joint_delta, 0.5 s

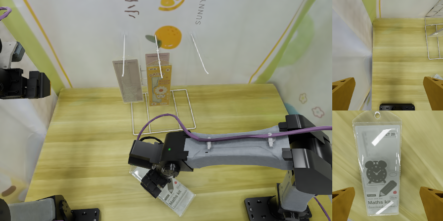R joints 74 110 79 -52 6 27, 116 31 65, 13 9 -99, 73 -69 3, 93. L joints 13 76 97 -84 6 11, 271 376 315, 47 1 -88, 1 -100 0, 93. Camera -73 52 709, 56 -6 -83, -7 -100 3

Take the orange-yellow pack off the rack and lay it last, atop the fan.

R464430305961772436501
